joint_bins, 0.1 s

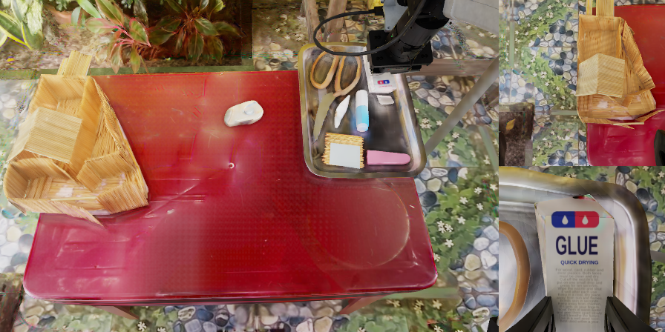R joints 6 131 105 -46 4 4, 512 -267 45, 31 -3 -95, 2 -100 4, 35. L joints 14 77 98 -83 6 12, 277 360 318, 47 1 -88, 1 -100 -1, 98. Camera 45 1 568, 45 -1 -89, -2 -100 0

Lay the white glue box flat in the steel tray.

128 129 129 127 128 128 77 128 128 128 128 128 128 255
